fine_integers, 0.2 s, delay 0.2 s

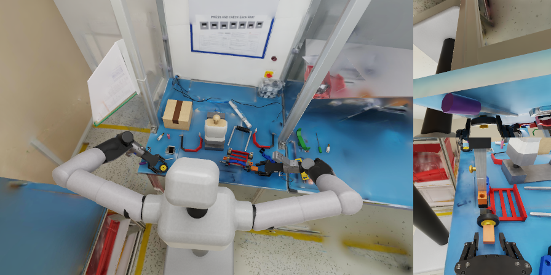R 323 -289 35, 12 85 -52, 99 -15 -2, 39. L 298 233 18, -22 -68 -70, 94 -34 3, 49. Camera -199 -34 1173, 52 3 -85, 7 -100 1
32260,-28858,3545,-17433,-14758,-9561,3867,29756,23281,1772,20783,14442,-8439,4944

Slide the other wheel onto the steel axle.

32422,-27566,2876,-17413,-14736,-9568,3908,29754,23281,1776,20783,14432,-8438,636
